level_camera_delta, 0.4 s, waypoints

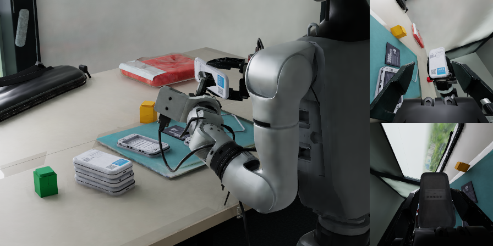R 57 417 1318, -97 -4 25, 3 96 27, 60. L 25 425 1240, -11 -5 99, 31 -95 -1, 75. Camera 550, 0 37 93, 100 0 0

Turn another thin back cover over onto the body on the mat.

R500498496495497508489 L512492509510503493501
